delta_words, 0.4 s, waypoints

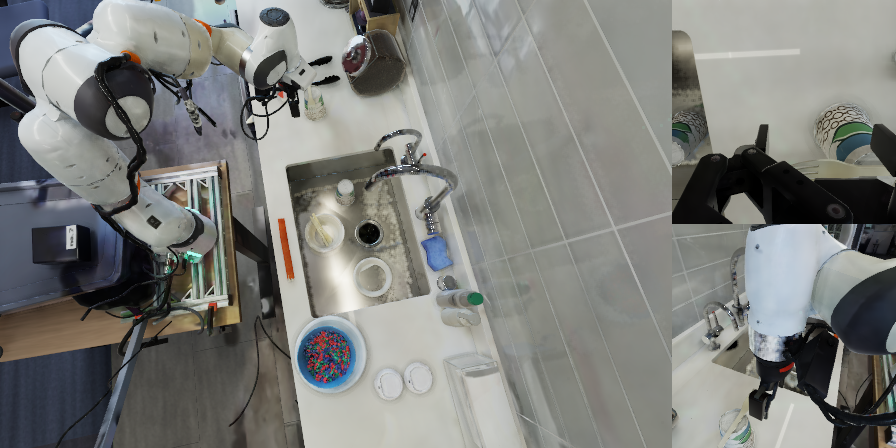R -137 924 648, 1 100 1, -15 -1 99, 82. Camera 1244, 0 97 25, 100 0 0

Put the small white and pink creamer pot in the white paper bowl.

R left 59 down 48 away 121 tipnear 1 cw 2 tipleft 1 close 1
